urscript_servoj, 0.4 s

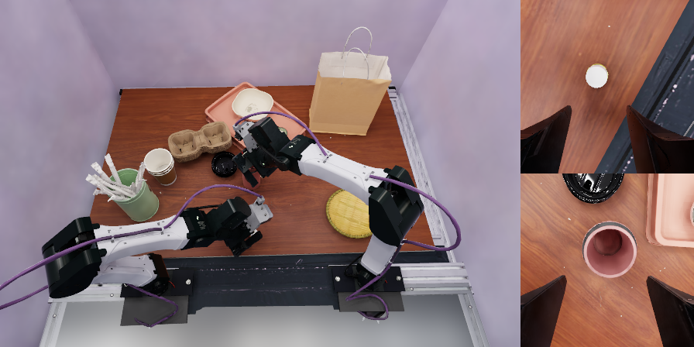R joints 47 100 79 -31 0 0, 307 13 136, 42 44 -79, 71 -70 -1, 85. L joints -65 70 33 -17 0 0, 123 53 51, 26 -53 -81, -89 -45 1, 60. Camera -165 15 947, 49 -1 -87, -2 -100 0
servoj([0.8139, 1.7408, 1.3810, -0.5422, 0.0011, -0.0083]) # right
rq_move(2) # right
servoj([-1.1264, 1.2153, 0.5818, -0.2984, -0.0023, -0.0002]) # left
rq_move(77) # left

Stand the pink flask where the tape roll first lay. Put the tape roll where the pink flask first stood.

servoj([0.8082, 1.8790, 1.3568, -0.3367, -0.0056, -0.0192]) # right
rq_move(0) # right
servoj([-1.1160, 1.4347, 0.5747, 0.0221, 0.0049, 0.0192]) # left
rq_move(76) # left
